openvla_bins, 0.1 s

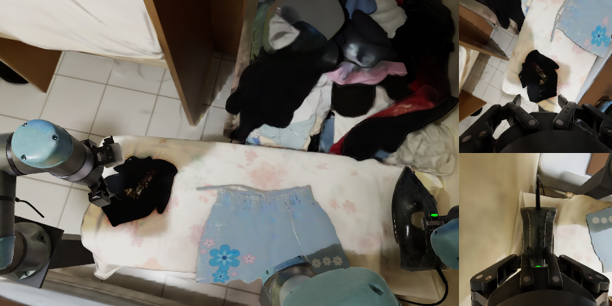R 515 183 861, 0 27 96, -100 2 -1, 34. L -305 63 834, 0 26 96, 31 92 -25, 88. Camera 984, 0 -27 -96

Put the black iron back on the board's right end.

128 129 130 128 128 128 0 128 128 128 128 128 128 254
